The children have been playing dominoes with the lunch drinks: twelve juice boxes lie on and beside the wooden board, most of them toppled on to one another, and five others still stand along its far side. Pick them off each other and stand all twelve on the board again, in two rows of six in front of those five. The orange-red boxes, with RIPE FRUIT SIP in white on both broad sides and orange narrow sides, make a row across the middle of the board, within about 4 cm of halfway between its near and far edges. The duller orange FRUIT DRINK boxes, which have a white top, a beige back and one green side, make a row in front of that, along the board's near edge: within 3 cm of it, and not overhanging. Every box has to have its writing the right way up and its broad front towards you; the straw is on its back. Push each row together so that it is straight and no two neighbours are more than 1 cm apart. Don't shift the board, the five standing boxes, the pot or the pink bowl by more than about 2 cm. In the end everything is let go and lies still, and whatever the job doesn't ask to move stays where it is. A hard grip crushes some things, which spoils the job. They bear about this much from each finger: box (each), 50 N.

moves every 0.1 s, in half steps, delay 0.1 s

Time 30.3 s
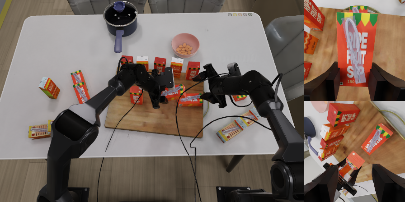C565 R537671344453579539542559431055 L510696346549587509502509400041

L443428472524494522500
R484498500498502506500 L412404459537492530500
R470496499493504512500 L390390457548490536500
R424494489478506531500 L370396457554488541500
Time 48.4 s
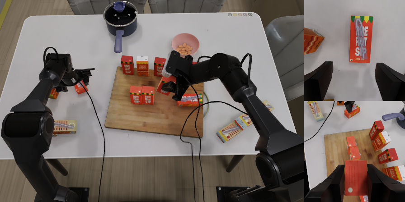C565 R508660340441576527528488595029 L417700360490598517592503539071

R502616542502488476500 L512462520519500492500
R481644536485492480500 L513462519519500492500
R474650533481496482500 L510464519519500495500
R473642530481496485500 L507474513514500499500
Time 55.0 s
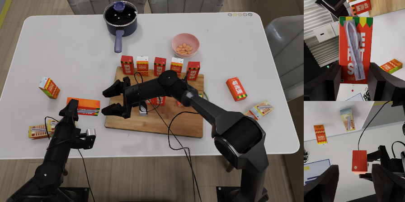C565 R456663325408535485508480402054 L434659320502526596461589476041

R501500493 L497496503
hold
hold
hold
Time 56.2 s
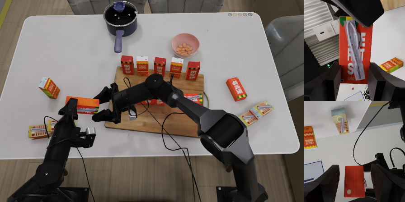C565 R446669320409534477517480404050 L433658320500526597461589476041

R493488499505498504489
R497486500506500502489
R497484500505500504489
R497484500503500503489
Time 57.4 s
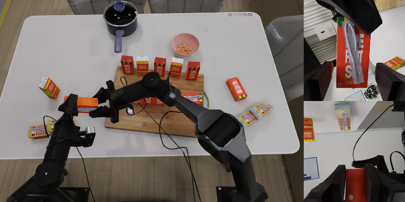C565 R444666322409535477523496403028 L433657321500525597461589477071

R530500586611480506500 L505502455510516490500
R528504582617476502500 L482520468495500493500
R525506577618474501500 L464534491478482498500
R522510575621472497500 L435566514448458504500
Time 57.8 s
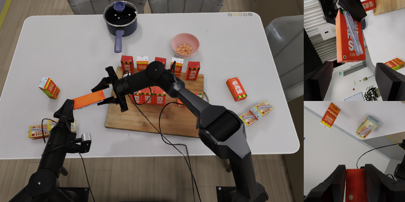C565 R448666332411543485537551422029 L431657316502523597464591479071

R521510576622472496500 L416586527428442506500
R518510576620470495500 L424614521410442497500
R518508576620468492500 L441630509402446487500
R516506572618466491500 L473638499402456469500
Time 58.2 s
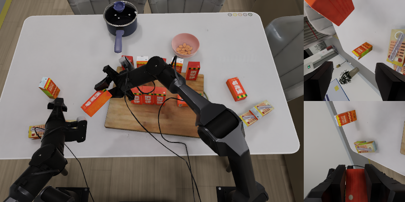C565 R450668338414551492551583478029 L417671319470559575477572435071

R516504569618464491500 L497638495404462453500
R513504567618462488500 L520612498428474446500
R511502566618460488500 L533584506449482446500
R508502560617458487500 L531546510475490461500
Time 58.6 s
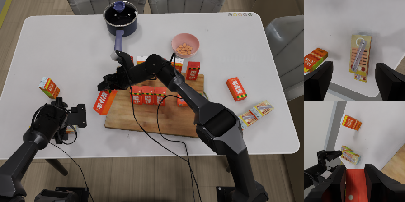C565 R452671342418557499551574544029 L413692317473593524508527404071

R503498557617454487500 L524520512493496477500
R501496555616454484500 L517504511503498487500
R498494553615452482500 L514500509508498491500
R497492549602458485500 L514498509509498492500
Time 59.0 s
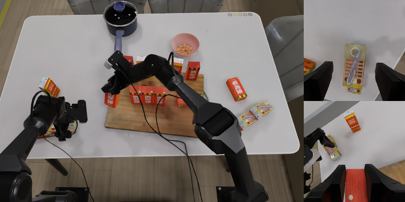C565 R454675345422562505530530590029 L415697317482597513513516402071

R498488547590464488500 L514498509509498492500
R505494545560482492500 L511498506508500493500
R509500543537498496500 L506498505507500495500
R528528541513510493500 L503498503
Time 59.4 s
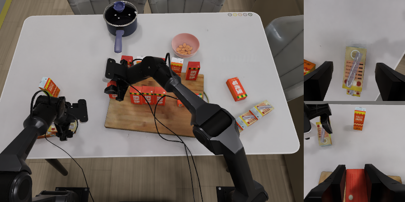C565 R454678346425565508505493600029 L416697318485598514514517402071

R547560541499516489500
R540552533496516492500 L501498506504502501500
R531532528497514495500 L500496510506502502500
R517508527503512500500 L500496510
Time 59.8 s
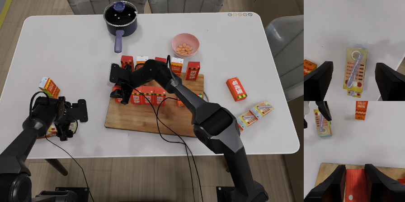C565 R459687346429570505505497600029 L417697318486598517514519403071

R509496528506512502500 L498498506
R507492529509512502500 L497498503
R506490531509512502500 L497498503
R506488531510512503500
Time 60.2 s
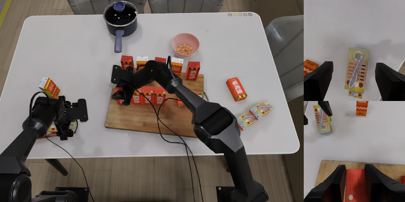C565 R460688345430571504505499600029 L417697319486597518514520403071

R506488531509512505500
R506488531507512503500
R505486525507508503500
R502486517506506502500
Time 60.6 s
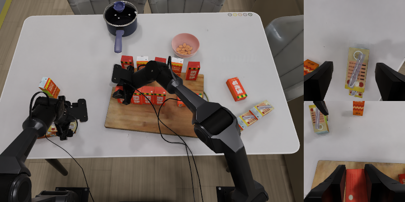C565 R460689347430571507508497600029 L417697319485597518514520403071

R501488508
R499494504
hold
hold
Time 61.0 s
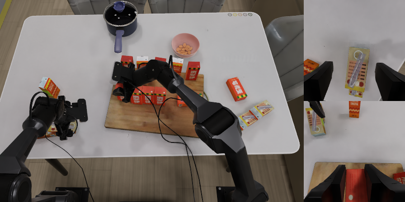C565 R460687349429570510510496599029 L416697319485597518514520403071

hold
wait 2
R507506501498502499500 L497516500494500501500
R516510503496504499500 L494532501487498500500
R519524502493504497500 L491560498476498501500
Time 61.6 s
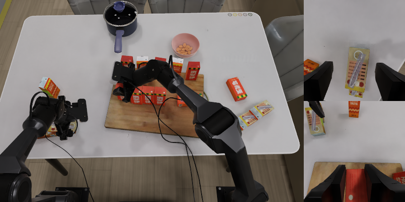C565 R461687349429570511510495599029 L416697319485597517514519403071

R520534504488506496500 L487580497468496502500
R514530501490506497500 L487574497470496502494
R510530498490504497500 L488560496476496501494
R505528497493502497500 L491534495484496500489
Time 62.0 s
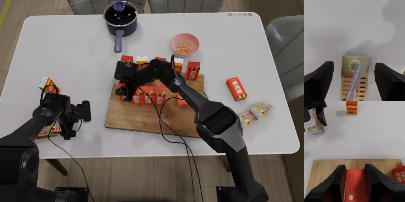C565 R463688350430571511513498599029 L416708319484599503514505401068

R505526497493502497500 L492518494490498500489
R505520497494500498526 L493506492494498501489
R508514496494500498526 L493504492494498501489
R517492495498502499515 L495504491494498501489
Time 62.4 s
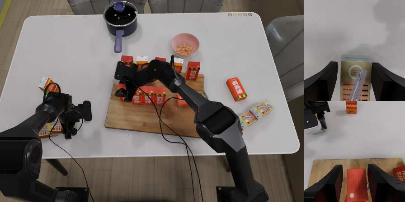C565 R463689350430571511514499599046 L415711320484599500514502401052

R525470495503502500500 L495504491496498499489
R530468478520496488500 L493488492500498500489
R533478462536488475500 L495474493507498501489
R543490437561472457500 L508454499517490495489
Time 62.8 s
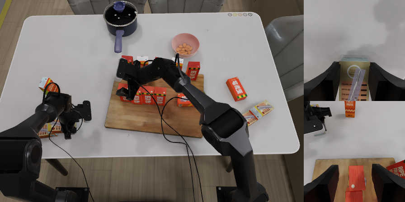C565 R466682349431571516514491599054 L415711320484599501515503401043

R548496413577458444500 L522438502526482490494
R554490402589446441500 L557450505520456475494
R555482403595440443500 L592468508512434460494
R553478404597432450500 L626476510499412448505
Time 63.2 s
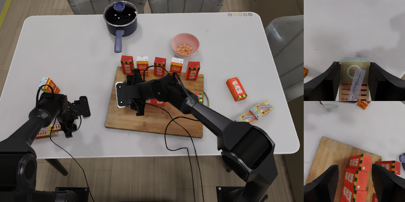C565 R475675334445577533485452586054 L419704321490599509530512405043

R547478404596426454500 L645470515492402440500
R536486405588426461500 L655464518483396435500
R526494408580426465500 L661460517476396431500
R512508435558444473500 L667448517467398429500
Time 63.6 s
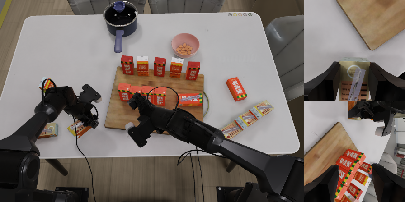C565 R484667317444567548448426542054 L440700324516599506576492435043

R501520457540460479500 L669436517461400427500
R491530482523476485500 L669422514451406427500
R488534496513484487500 L669412511444412426500
R487536500507488488500 L644414506448430434500
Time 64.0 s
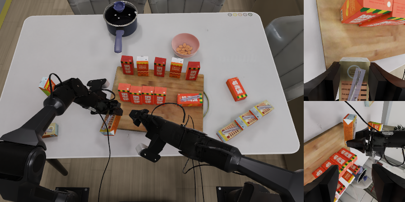C565 R487663310439561551438423517054 L464692328546589504589455489043

R486538501506490489500 L620418502454446445500
R492542504503492487500 L574440504473468463500
R495548503500496487500 L542458506489482478500
R496544505499496489500 L526468503497492485500
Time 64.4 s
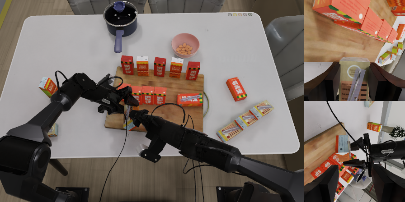C565 R487664310438560551437423515054 L478685330562579503576439525043

R496540505499498489500 L524470502500496487500
R495538503499496489500 L524468502501496486500
R495536503500496490500 L524468502501496486500
R495536503500496490500 L524468502501496486500
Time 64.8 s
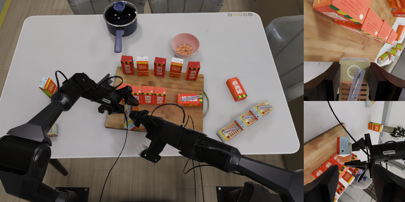C565 R487664310439561550437424516054 L478685330562578503575440526043

R495536503500496490500 L524468502501496486500
R495528503502496491500 L521472499502498488500
R496516502501498496500 L516478500502498491500
R497506500 L510482498
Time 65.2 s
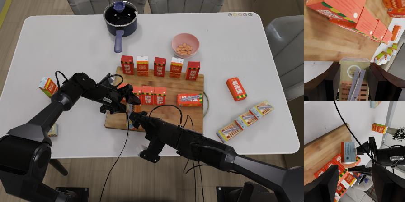C565 R487668310441564549434427515054 L480684330565576504572437528043

L504488498
L501494498
hold
hold
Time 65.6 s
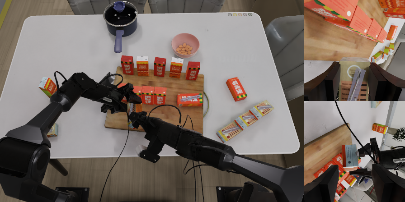C565 R487669310441564550434427515054 L481682330567574505571435528043

hold
R494514508499500494500
R489528517498500490500
R479540529497498487500
R470542537499498486500
R475530534500500490494
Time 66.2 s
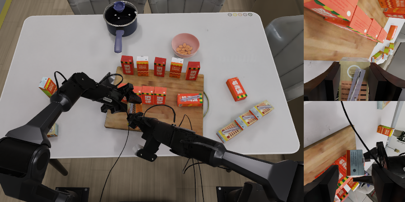C565 R484675312444568547429431516054 L481682330567574505571435528043

R484514526501502496494
R493496518501502498489
R497488513502502501489
R501484511503502503489
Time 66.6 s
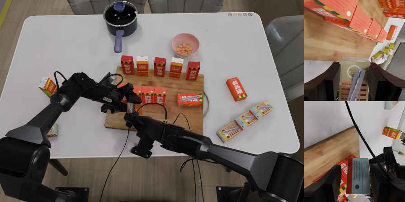C565 R481680315447571546426435516042 L481682330567574505571435528043

R505486509502502501489
R505486509502502501489
R508488509502502501489
R507490508502502501489 L497498500500500500530
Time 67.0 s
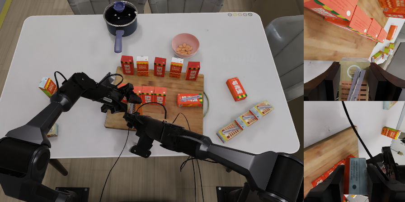C565 R481680315446571546427434516030 L481682330567574505571435528043

R505490507503502500489 L496498499500500500530
R501486506498506506494 L477484502507494501518
R492480504491510514494 L459472506512490502500
R488478508471528526494 L430478510528498513500
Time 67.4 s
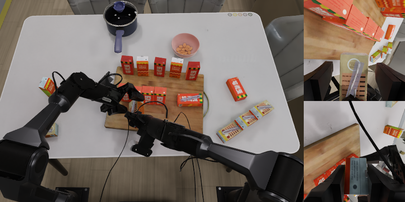C565 R482680316448571547426435518028 L480678330567574507570433526071

R486480514453544536505 L407492512541510526500
R476488514433556544500 L374510516560530546500
R467496512420562551500 L347520523573542562500
R452498508412562555500 L327532519572556576500
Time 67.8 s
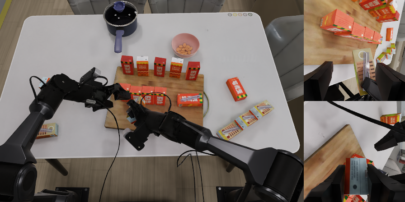C565 R480678318447574541447433551029 L466673331560578521579439503071

R441494506406560558500 L318540515567562585500
R431488509405556560500 L311552504554570593500
R426484509404554561500 L306560497543574597500
R434500508418544550500 L305572483526582598500
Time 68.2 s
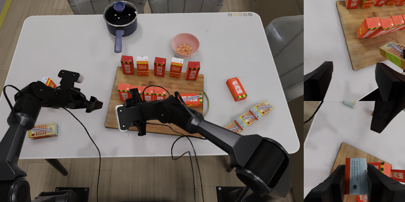C565 R471679320437574524487460591029 L439677330535588533587482455071

R444518506429534537500 L305578473513586598500
R461534497451520519500 L312586458495592591500
R476540488464510509500 L317590449483594587500
R485518483478504505500 L350584450476582568500
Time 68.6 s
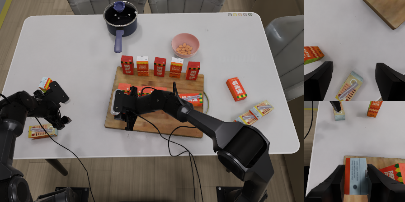C565 R464686323430570514509490599029 L411687324507595530554522419071

R488496483484502507500 L379578453473570553500
R489478486491502508500 L427556469479544532500
R489474488497502507500 L460540480486522517500
R487474487497502507500 L476530491491510508500
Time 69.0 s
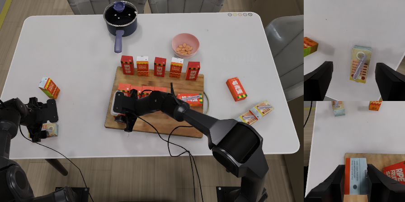C565 R464691323431572512511494599029 L396695317494598520518521404071

R487474487494502508500 L479528494494506508500
R489474486494500508500 L481526495494504508500
R488474483494500508500 L481526495494502508500
R488476483494500508500 L481526495494502508500
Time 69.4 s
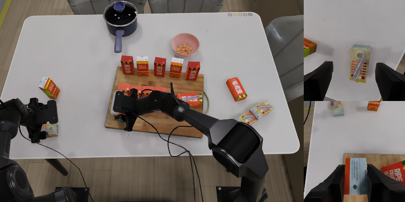C565 R464690324431571513511493599029 L396695317494598520516521403071

R488476483494500508500 L481526495494504508500
R490476484494500508500 L484520497495502506500
R491478485495500506500 L488512498
R494484488496500505500 L493506499
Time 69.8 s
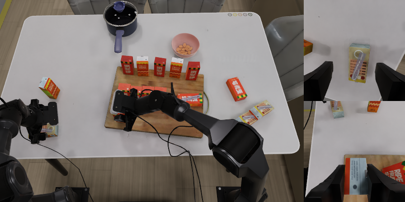C565 R463689323430570512512494599029 L394698316492598517514519403071

R496492492 L496502499
R498498496
hold
hold
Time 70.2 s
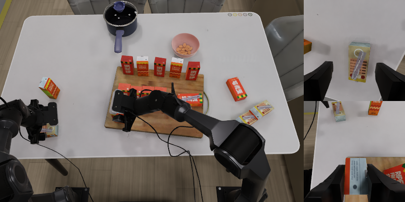C565 R462687322429569512512496599029 L393698316491598517514518403071

hold
R496510499498498499500 L498516499494500498500
R490518500 L498534499489500494500
R488528498495498496500 L498558499479500491500
R490540500494498495500 L497574500475502490500
R494538501495500493500 L497562503479502491494
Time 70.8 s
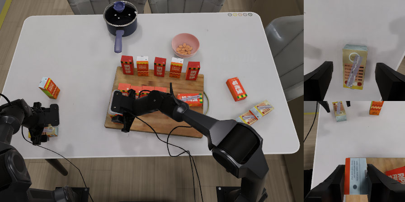C565 R461689322429570510511497599029 L393706315495600508515509402071

R499530502497500495500 L499546504484502492494
R499518502 L499522504491502495489
R500512503 L499506504497502497489
R502506504501500498526 L500496503500502500489
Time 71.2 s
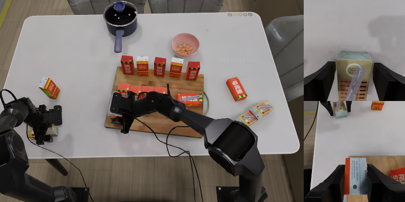C565 R461692321430571509512499599029 L393714315499600499515499401060

R502504504501500498526 L500492503500502500489
R515484504504500501515 L500492503500502500489
R527464504509502502500 L502492501500502500489
R537456499528492494500 L502474501506502502489
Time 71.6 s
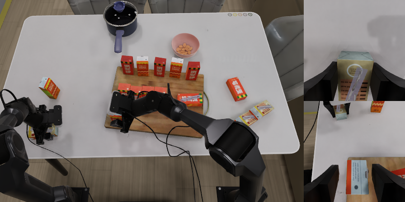C565 R461689322429570510512498599054 L393714315498600499516500401046

R544464500544482484500 L500456503513502506489
R556470504571466467500 L498428506524500509489
R562470506591456458500 L499412507531500512494
R563466508602448451500 L503432505525498507494
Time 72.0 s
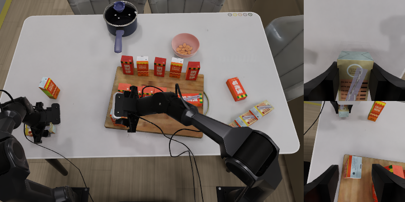C565 R467679321432571519499473596054 L392707317495600508515508401042

R561460514606446452500 L511456506517494504494
R553454517607444451500 L537448517522478489505
R546448519609442452500 L563426528530462478500
R536444516610440450500 L601398538540444458500
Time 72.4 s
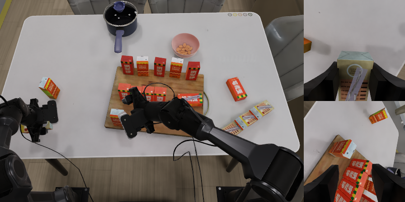C565 R478670320441571538460433563054 L394698318493598518521519404043

R528442513610438450500 L624378544545434444500
R517444504610438447500 L641370548541430430500
R507446498608436446500 L651368545537432419500
R497458495590444452500 L659374539523434405500
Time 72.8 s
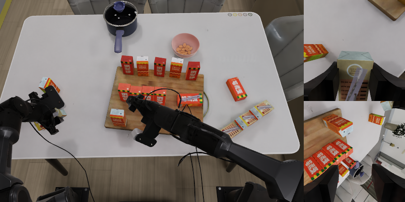C565 R486658321444560557430429505054 L414681323511592537559524423043

R491472492574452460500 L667378535510438395500
R484492495548466472500 L667390532493442388500
R481506498529474480500 L667400530478446384500
R479516501517482485500 L658416531460450388500
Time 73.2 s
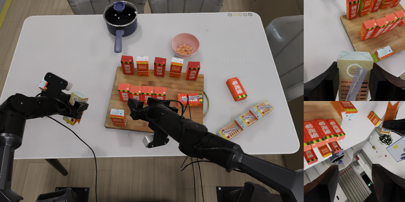C565 R488650320441549564422445470054 L439666327541579547585486450043

R480520502513484487500 L651428533449456389500
R480522502510488490500 L642452538434460395500
R479522504510488490500 L635464540424464400500
R483520505509490489500 L619480540421468413500
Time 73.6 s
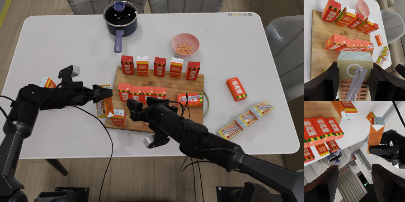C565 R487650320440548564422448465054 L461659331567563539572432486043

R489518504503494493500 L608490539422472421500
R499514504499500494500 L576490533445478445500
R507512508497506497500 L548486526468484464500
R509508508497506497500 L527472517488490477500
